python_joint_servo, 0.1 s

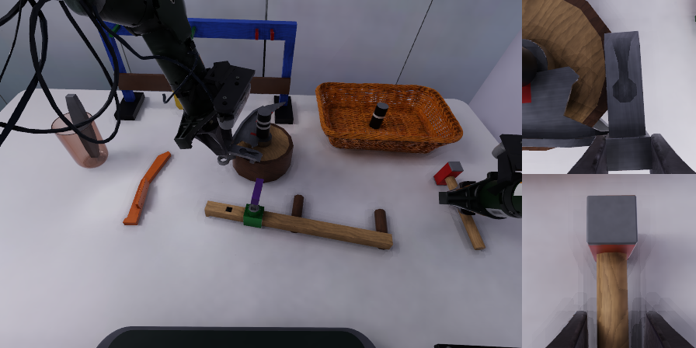R joints -32 106 -22 -41 -30 10, 292 -403 26, 59 0 -80, 1 -100 1, 31. L joints -26 121 -89 -21 58 89, 350 38 95, -8 -33 -94, -96 28 -2, 24. Camera -19 -18 439, 65 -3 -76, 0 -100 3
right.servo_j([-0.559, 1.853, -0.384, -0.724, -0.515, 0.177])
right.gripper.move(0.031)
left.servo_j([-0.453, 2.105, -1.549, -0.359, 1.011, 1.548])
left.gripper.move(0.024)

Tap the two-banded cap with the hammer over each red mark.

right.servo_j([-0.547, 1.866, -0.386, -0.689, -0.546, 0.157])
right.gripper.move(0.030)
left.gripper.move(0.000)
